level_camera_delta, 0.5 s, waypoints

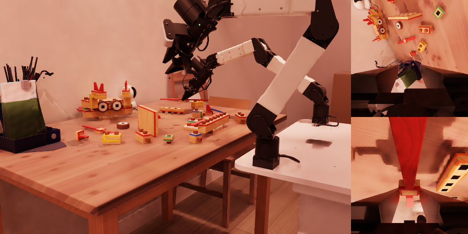R 47 269 1703, -59 78 23, -35 1 -94, 31. L -23 63 1021, -55 65 53, 19 71 -68, 41. Camera 334, 0 21 98, 100 0 0

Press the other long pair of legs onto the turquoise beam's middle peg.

R522454339499428492488 L500500500500500500499
